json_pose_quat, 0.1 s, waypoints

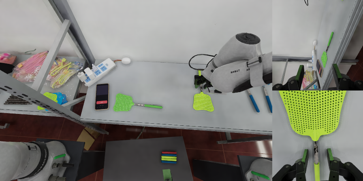R 421 -261 12, 0 1 -100, 2 100 1, 45. L 0 -31 158, 97 12 -21, -18 -25 -95, 64. Camera 62 65 659, 43 6 -90, 8 -100 -3
{"right": {"position": [0.421, -0.261, 0.012], "rotation": [0.001, -0.011, -1.000, -0.004], "gripper": 0.045}, "left": {"position": [0.000, -0.031, 0.158], "rotation": [0.420, -0.638, 0.447, -0.465], "gripper": 0.064}}

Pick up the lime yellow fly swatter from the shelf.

{"right": {"position": [0.419, -0.263, 0.014], "rotation": [0.000, -0.014, -1.000, 0.000]}, "left": {"position": [0.019, -0.078, 0.102], "rotation": [0.467, -0.580, 0.464, -0.480], "gripper": 0.063}}
